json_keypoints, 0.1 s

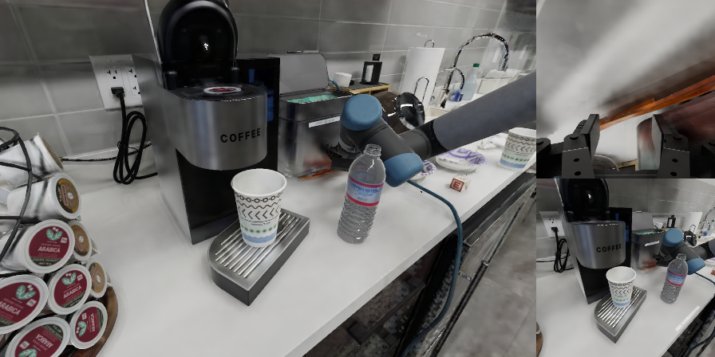R 788 22 27, 45 -56 -70, 78 63 0, 42. Camera 333 630 357, 72 -50 -48, -56 -83 1
{"arm": {"points": [733.5, 88.6, 110.7, 763.5, 2.5, 26.8, 811.6, 41.4, 26.9]}}

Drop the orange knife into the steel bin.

{"arm": {"points": [738.2, 90.6, 114.3, 755.3, 8.5, 23.0, 807.1, 43.0, 22.9]}}
